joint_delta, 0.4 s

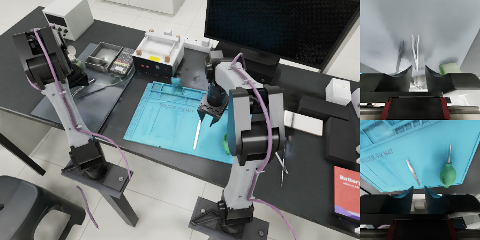R joints 27 103 77 -57 0 36, 282 -62 89, 11 6 -99, -15 -99 -7, 32. L joints 45 120 88 -57 0 -119, 317 501 35, 2 1 -100, 28 96 2, 37. Camera -199 -146 783, 53 21 -82, 36 -93 0

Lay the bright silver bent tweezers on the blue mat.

R285403388488500801501 L499536486500500509499
